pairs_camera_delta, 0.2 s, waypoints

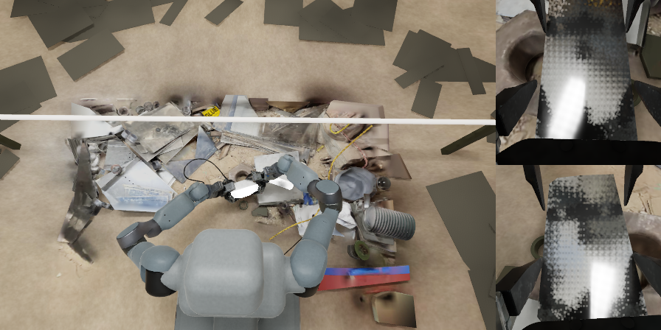R 4 127 1502, -67 45 60, -33 -89 31, 97. L -59 146 1492, 62 4 79, 33 89 -31, 101. Camera 1572, -1 -32 -95

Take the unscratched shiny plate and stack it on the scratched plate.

R: position x=+52 y=-16 z=+4 rotation rx=+0.4 ry=+3.4 rz=+9.0 grip=-41 | L: position x=-10 y=+23 z=-28 rotation rx=-0.3 ry=-6.2 rz=+10.6 grip=+1
